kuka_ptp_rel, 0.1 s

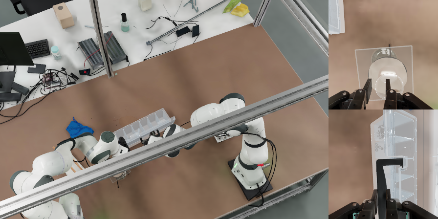R joints 72 14 -11 -133 -83 149 38, 347 -53 128, 67 10 -73, 73 8 68, 17. L joints 74 26 -123 -151 30 132 12, 258 213 183, 0 0 -100, -99 -10 0, 26. Camera -693 316 2366, 46 -20 -86, -40 -92 0

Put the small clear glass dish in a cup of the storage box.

R: GRIP(0.5)
L: PTP_REL {A1 -0.10, A2 -0.04, A3 -0.02, A4 0.06, A5 0.04, A6 -0.12, A7 0.01}
L: GRIP(0.1)
